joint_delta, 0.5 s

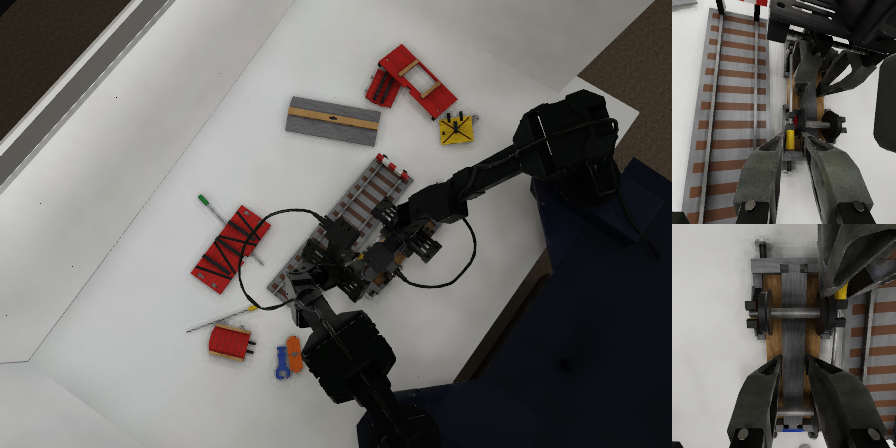R joints 49 23 35 12 25 -44, 213 -8 22, 2 17 -98, 99 -12 0, 24. L joints -18 27 36 -59 50 120, 257 70 47, -26 -61 -75, -96 9 26, 17. Camera 177 251 1280, 13 -17 -98, -80 -60 0

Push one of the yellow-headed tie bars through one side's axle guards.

R500500500500500500476 L502498502499495501499
